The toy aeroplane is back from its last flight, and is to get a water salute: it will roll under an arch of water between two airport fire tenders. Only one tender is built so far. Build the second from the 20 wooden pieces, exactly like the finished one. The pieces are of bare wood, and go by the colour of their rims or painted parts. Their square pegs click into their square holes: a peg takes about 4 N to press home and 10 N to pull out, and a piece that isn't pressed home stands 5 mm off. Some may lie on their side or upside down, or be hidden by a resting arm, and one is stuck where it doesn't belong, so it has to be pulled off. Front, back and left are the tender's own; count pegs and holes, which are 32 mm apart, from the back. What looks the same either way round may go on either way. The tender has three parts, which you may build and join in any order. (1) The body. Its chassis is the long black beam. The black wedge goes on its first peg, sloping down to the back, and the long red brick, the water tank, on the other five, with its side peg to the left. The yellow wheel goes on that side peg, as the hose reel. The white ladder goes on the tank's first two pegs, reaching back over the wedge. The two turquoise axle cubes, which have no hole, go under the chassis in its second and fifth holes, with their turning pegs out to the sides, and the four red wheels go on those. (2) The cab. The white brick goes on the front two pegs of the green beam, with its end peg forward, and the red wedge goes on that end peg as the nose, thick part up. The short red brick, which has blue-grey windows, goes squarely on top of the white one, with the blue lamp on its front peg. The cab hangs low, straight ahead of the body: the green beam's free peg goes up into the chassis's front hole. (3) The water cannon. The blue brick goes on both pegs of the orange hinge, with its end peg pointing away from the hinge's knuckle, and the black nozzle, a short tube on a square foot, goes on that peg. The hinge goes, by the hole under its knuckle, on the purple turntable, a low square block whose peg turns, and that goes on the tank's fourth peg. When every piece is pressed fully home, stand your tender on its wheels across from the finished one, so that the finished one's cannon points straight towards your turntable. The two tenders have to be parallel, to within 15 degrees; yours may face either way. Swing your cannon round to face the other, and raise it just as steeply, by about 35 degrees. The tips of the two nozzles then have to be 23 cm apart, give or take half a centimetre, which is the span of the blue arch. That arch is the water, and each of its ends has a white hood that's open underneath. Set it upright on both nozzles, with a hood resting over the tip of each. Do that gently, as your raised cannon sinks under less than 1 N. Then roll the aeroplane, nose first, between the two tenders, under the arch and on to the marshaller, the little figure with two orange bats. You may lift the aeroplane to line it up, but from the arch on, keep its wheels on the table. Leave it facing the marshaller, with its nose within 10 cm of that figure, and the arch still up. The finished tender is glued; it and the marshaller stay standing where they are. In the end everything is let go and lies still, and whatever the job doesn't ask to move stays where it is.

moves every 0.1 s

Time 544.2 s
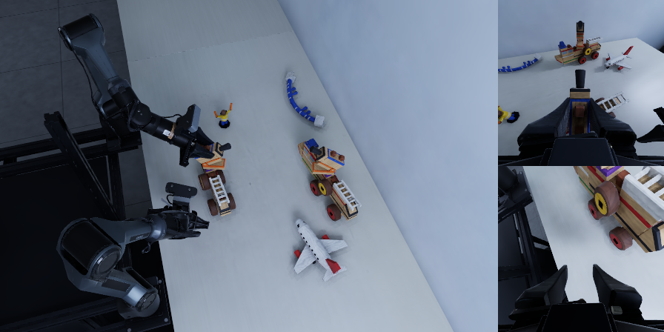C556 R454763386487585552597522488045 L479734425580560497496500400031

L500498498
L501498498
L501498498
L501498499
L501498499
L501498499
L501498499
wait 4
L500499500
L500499500500500498490
L499498500
L499499500500500498490
L499499501501501497490
L500500503502501497490
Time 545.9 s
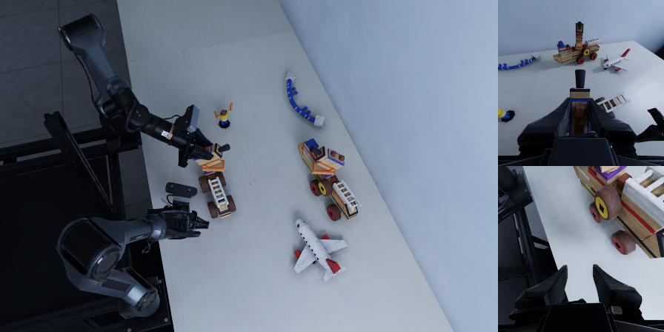C556 R454763386487585552597522488045 L478734424581559495496496400031

L501500504503501497490
L501499504503500498490
L501499504503500498490
L501499504503500498490
L501500504
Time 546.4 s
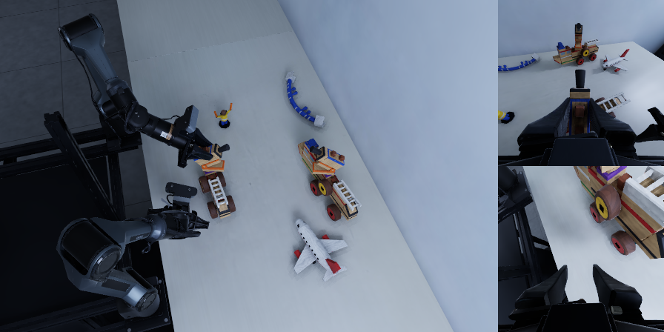C556 R454763386487585552597522488045 L478734424581558494495497400031

L501500504
L501500504
L501500504
L501500503
hold
